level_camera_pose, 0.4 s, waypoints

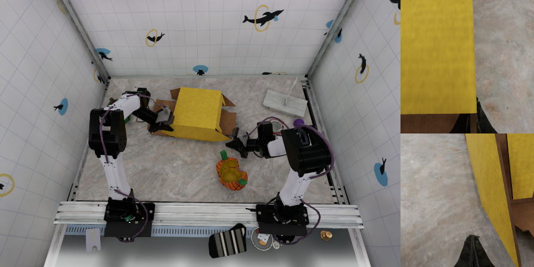R 101 905 460, -88 41 23, 28 5 96, 0. L -164 867 528, 70 70 -12, -16 -1 -99, 2. Camera 946, -3 87 50, 100 3 0
R525726365412541523528505596000 L459717382570570488484499401002

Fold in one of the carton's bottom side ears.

R523728379412541525528501596000 L459717382569571488483499401000
